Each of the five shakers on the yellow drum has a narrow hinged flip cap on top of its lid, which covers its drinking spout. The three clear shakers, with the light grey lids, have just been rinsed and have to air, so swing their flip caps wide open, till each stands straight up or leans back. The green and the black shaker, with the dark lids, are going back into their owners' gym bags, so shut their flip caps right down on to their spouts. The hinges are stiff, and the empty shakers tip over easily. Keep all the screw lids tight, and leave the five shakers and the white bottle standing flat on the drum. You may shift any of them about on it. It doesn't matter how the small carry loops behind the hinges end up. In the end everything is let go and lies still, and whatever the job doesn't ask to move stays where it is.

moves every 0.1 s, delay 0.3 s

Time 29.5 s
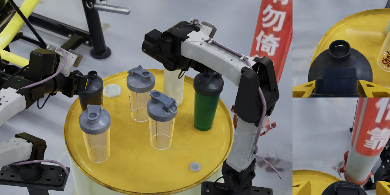C544 R549687493561540569576496435059 L449713498548550572583500444032

L501510503482500515500
L501510502482500515500
L501510502482500514500
L501510502482500515500
L501510502481500515500
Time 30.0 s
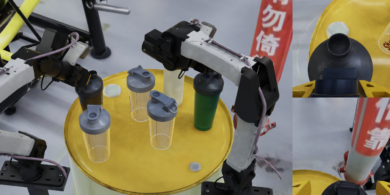C544 R549687493561540569576496435059 L450714500538573557583500445032

L501511502481500515500
L501511502482500515500
L501513501481500515500
L501514502481500515500
L502514502481500515500
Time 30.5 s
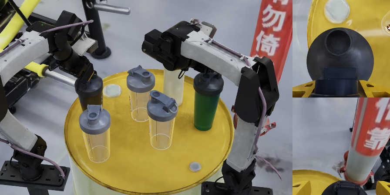C544 R549687493561540569576496435059 L451714501525590537583500445032

L502514502481500515500
L502514502483500514500
L502513502485500513500
L501513501490500509500
L501512501494500506500
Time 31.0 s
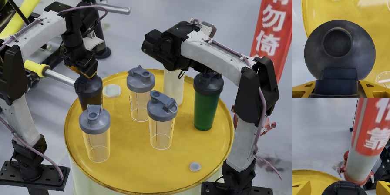C544 R549687493561540569576496435059 L451715502509599514583500444032

L500512500496500505500
L500512500496500505500
L500512500496500505500
L500512500496500505500
L500512500496500505500
L500511500496500505500
L500511500496500505500
L500512500496501505500
L500512500496501505500
L500512500496501505500
L500512500496501505500
L500506500498500502500
L500500500500500500500
L500500500500500500528
L500500500500500500528
L498497497501500499516
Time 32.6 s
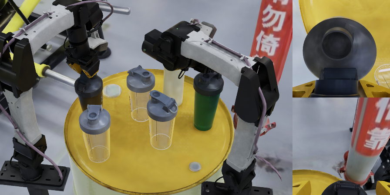C544 R549687493561540569576496435059 L452716502504600506583500444032

L496494494503500498500
L495492492509500495500
L494488491514500492500
L494488491516500490500
L494492492516500490500
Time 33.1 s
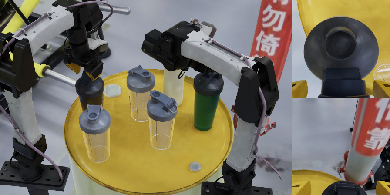C544 R549687493561540569576496435059 L452716502506600507583500444059

L495499494516500490500
L495503495516500490500
L496504495515500490500
L496505495515500490500
L498507498515501490500
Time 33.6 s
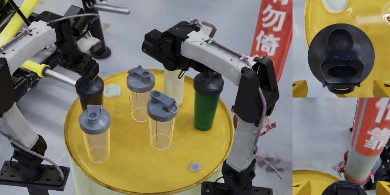C544 R549687493561540569576496435059 L451714501521593532583500444059

L498507499515501491500
L498506498510501494500
L500502500508501495500
L502499504509501495500
L503497505510501495500
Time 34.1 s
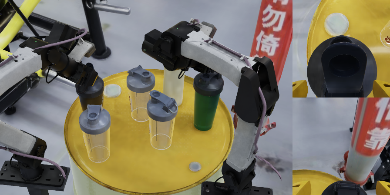C544 R549687493561540569576496435059 L451716501535578552583500445059

L501498502507500497500
L499499500503500499500
hold
hold
hold
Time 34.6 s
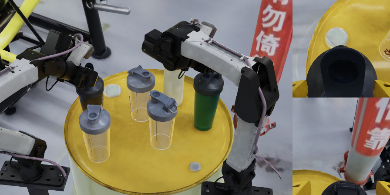C544 R549687493561540569576496435059 L452716503541569560583500444059

hold
hold
hold
hold
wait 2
L499500500500500500466
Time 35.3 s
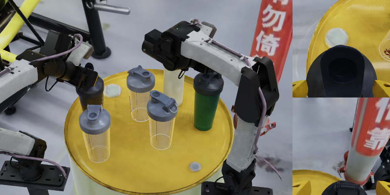C544 R549687493561540569576496435059 L452715503541568561583500444059

L499501500500500500466
L500501500500500500483
L500501500500500500493
L501506501498500501493
L501512501495500503492
L502512501491500506490
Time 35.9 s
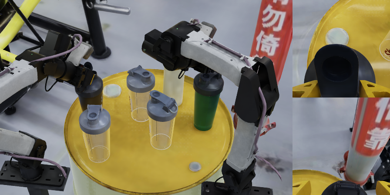C544 R549687493561540569576496435059 L452715503541568561583500444034

L502512502487500508490
L502511503483500511490
L502511503482500512490
L502511503481499512490
L502512502481499513490
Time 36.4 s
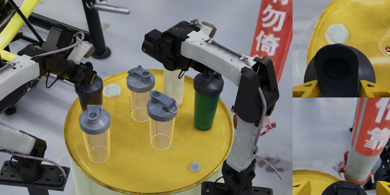C544 R549687493561540569576496435059 L452716503538574556583500444034

L503514501481500513490
L503514501481500513490
L503514501481500513490
L503514501481500513490
L504514501481500513490
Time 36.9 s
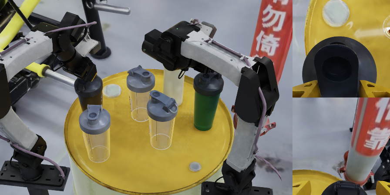C544 R549687493561540569576496435059 L452718504525590536583499444034

L504513502482500513490
L504513502482500513490
L504513503482500513490
L505512503484500512490
L505512503486500511490
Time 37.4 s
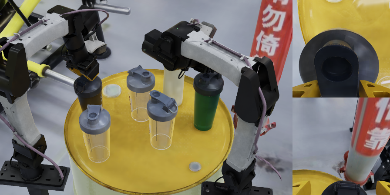C544 R549687493561540569576496435059 L452720504510599512583499444034

L503512500489500508490
L501512497492500506490
L500512495494499505490
L500512495494499505490
L500512495494499505490
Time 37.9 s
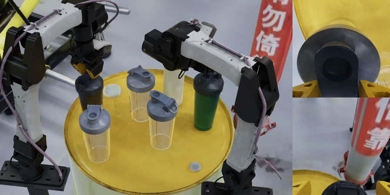C544 R549687493561540569576496435059 L453720506501600498583498444034

L500512495494500505490
L500512496494500505490
L500512496494499504490
L500512496495499504490
L500512496495499504490
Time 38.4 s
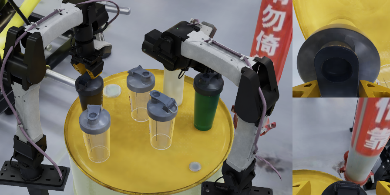C544 R549687493561540569576496435059 L453721506500600497583498444034

L500512496495499504490
L500512496495499504490
L500512497495500504490
L500511497495500503490
L500511497495500503490
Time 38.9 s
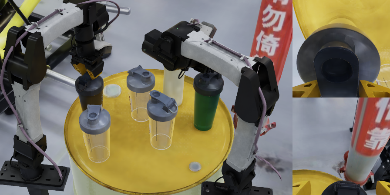C544 R549687493561540569576496435059 L453721505499600497583499444034

L500511497496500503490
L500511497496500503490
L500506499498500502490
L500500500500500500490
L500500500500500500527
L500500500500500500527
L501492502502500498517
L502482503505501497500
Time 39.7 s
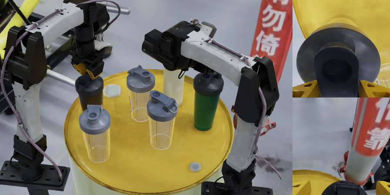C544 R549687493561540569576496435059 L453721505499600496583499444038

L503469499509501495500
L506457496513501493500
L509454484515499491500
L512453474517496489500
L511458469516493489500
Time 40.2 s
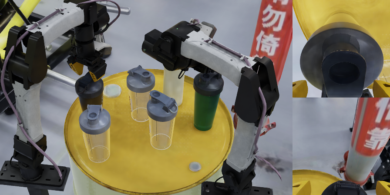C544 R549687493561540569576496435059 L453720504498600494583499444059

L509468464513489490500
L510476464512486490500
L508481469510486491500
L507482468511485489500
L508484467512484488500
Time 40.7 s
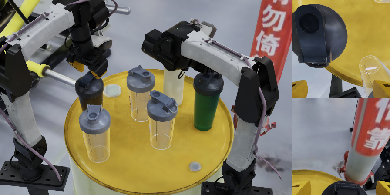C544 R549687493561540569576496435059 L457707492507599509584499446059

L506485471511486489500
L504485471511483487500
L504486470512482486500
L502488478510484488500
L500487480510482487500
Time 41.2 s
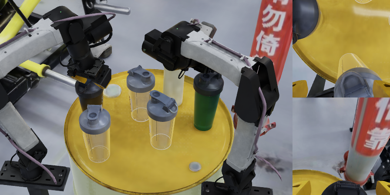C544 R549687493561540569576496435059 L462704477516597521589495455059

L501488479511481485500
L501488474511481483500
L499486479511479482500
L498486491509481484500
L497488495508481485500
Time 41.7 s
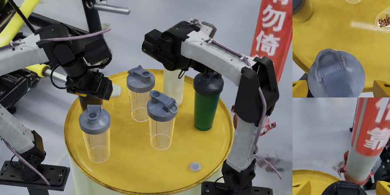C544 R549687493561540569576496435059 L464703462523592532593489465059

L496489495508483486500
L496490494508485486500
L497489498506487486500
L498489500506488487500
L497489500506489487500
